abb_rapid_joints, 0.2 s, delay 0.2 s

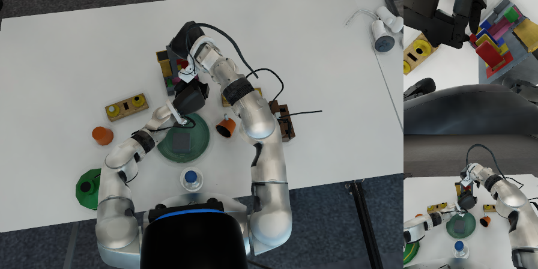R joints -87 -20 78 60 -23 -14 16, 454 -35 169, 14 -17 -97, 63 78 -5, 83, tips -30 34 121, -29 131 123, -53 48 55. L joints -52 18 -77 41 92 24 30, 425 -16 93, 91 2 -42, 2 -100 0, 7, tips 21 75 118, 26 99 116, 58 47 55. Camera 61 -17 725, 29 -3 -96, -10 -100 0
T_ROB_R: MoveAbsJ [-87.4,-19.8,77.6,60.3,-23.4,-14.0,15.5], vmax, fine, tool0;
T_ROB_R: g_MoveTo 82.6;
T_ROB_R: Set_thumb [-29.7,34.4,120.9];
T_ROB_R: Set_index [-29.4,131.0,122.8];
T_ROB_R: Set_middle [-53.5,47.8,54.8];
T_ROB_L: MoveAbsJ [-52.0,17.6,-76.7,40.7,92.1,24.4,30.1], vmax, fine, tool0;
T_ROB_L: g_MoveTo 7.1;
T_ROB_L: Set_thumb [21.3,74.5,118.5];
T_ROB_L: Set_index [26.1,99.2,116.1];
T_ROB_L: Set_middle [58.0,46.9,55.4];

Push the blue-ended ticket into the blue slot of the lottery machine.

T_ROB_R: MoveAbsJ [-87.2,-19.9,77.5,60.1,-23.4,-13.6,15.8], vmax, fine, tool0;
T_ROB_R: g_MoveTo 90.0;
T_ROB_R: Set_thumb [-29.6,34.8,121.0];
T_ROB_R: Set_index [-29.3,130.8,122.8];
T_ROB_L: g_MoveTo 4.8;
T_ROB_L: Set_thumb [21.4,74.3,118.6];
T_ROB_L: Set_index [26.3,99.9,116.3];
T_ROB_L: Set_middle [58.0,46.9,55.3];
